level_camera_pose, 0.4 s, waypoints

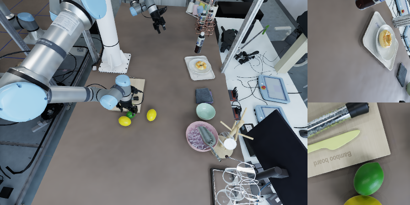R -166 929 554, -3 100 -6, 94 1 -35, 82. L 88 795 1314, 45 71 -54, 45 -70 -55, 88. Camera 1017, 1 82 57, 100 -1 0
R459732388497600494594501465082 L522699579545571446545430445088

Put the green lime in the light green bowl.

R461748395497600494594501465081 L522699579545571446545430445087
